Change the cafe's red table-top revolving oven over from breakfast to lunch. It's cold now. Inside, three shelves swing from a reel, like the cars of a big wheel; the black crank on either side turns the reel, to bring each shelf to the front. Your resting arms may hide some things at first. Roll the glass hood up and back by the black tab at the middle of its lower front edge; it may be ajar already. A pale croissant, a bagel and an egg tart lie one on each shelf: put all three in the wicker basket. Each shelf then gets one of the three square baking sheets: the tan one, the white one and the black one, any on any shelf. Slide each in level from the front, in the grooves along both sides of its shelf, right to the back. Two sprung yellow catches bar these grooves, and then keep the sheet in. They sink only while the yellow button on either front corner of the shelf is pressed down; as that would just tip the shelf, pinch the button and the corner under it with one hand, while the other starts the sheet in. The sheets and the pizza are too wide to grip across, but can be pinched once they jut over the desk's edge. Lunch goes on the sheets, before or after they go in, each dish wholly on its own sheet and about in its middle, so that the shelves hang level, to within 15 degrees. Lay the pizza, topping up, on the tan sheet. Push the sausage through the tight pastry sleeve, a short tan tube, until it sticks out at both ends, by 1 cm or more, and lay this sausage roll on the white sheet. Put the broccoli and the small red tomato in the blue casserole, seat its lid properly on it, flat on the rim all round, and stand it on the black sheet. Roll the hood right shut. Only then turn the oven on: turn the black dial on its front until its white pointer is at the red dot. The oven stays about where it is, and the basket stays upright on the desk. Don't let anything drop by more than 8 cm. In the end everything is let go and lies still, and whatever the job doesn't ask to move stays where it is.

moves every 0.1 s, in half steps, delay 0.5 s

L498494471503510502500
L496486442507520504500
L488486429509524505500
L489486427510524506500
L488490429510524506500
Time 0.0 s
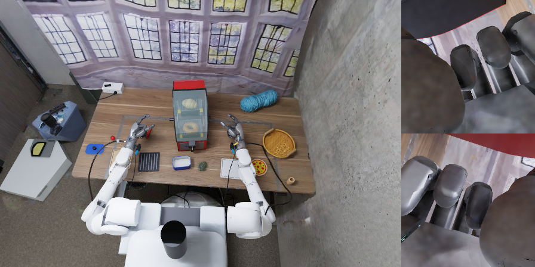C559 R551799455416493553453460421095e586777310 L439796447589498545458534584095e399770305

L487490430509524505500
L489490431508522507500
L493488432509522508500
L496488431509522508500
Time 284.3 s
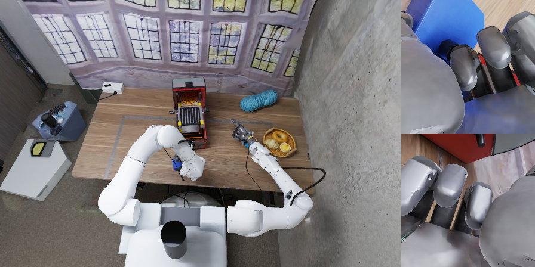C559 R561794450417483553488412454082e616746314 L484827395453588492486501599069e473696368

L509428517502532501490e473422482
L512438519500538500490e472426481
L510446519500538500490
L501452519501536503490
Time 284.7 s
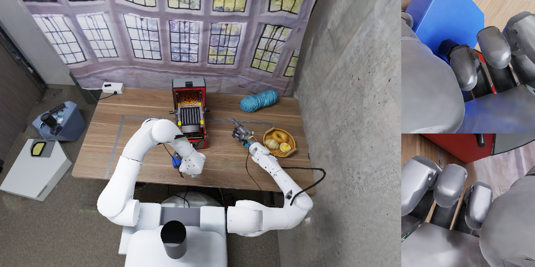C559 R561794450417483553488412454082e616746314 L486812396454589496493501600069e470684367

L501456519501536503490
L501454522502536501490
L499454522502534501490
L498454524501534503490e467442465
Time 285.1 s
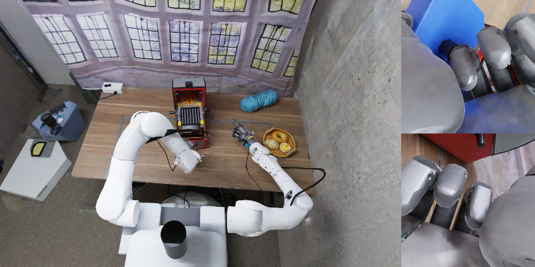C559 R561794450417483553488412454082e616746314 L491800399455589508520501598069e464670364

L498454527501534503490e467446465
L496454528502534501490
L496454528502534501490
L496454530502534501490
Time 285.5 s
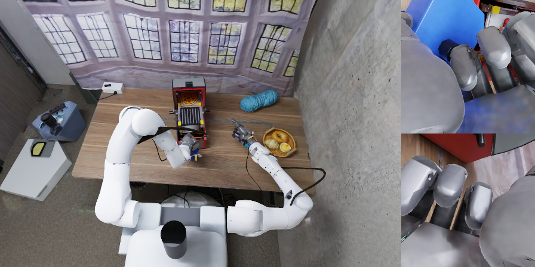C559 R561794450417483553488412454082e616746314 L495792402460589520547501588069e458658358

L499454534502534501490
L500454537503534499490
L500454537503534499490
L500454537503532499490
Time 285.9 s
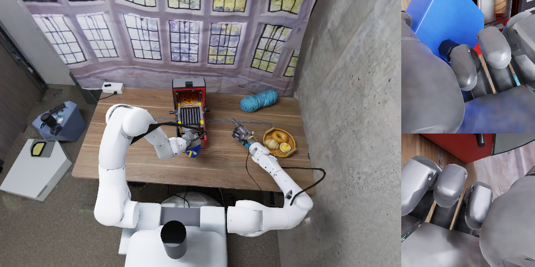C559 R561794450417483553488412454082e616746314 L498785405467589530570502571069e453649352

L499454538503534499490e459496499
L499456538504534498490e452502507
L495458553505532496490
L493464560504534498490
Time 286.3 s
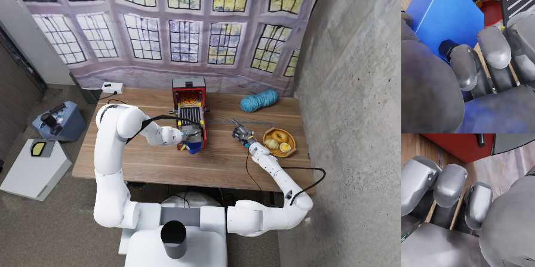C559 R561794450417483553488412454082e616746314 L500777409477590538588502548069e449644348

L488476576503522499490e462538538
L489486584503512499490e455548546
L497492565500506496490
L502496561
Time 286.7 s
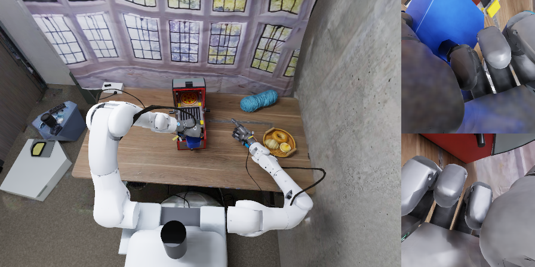C559 R561794450417483553488412454082e616746314 L501769415489589544598501522069e443645349

L497500570
L497502561e478548534
L496504560e473554535
L503500566
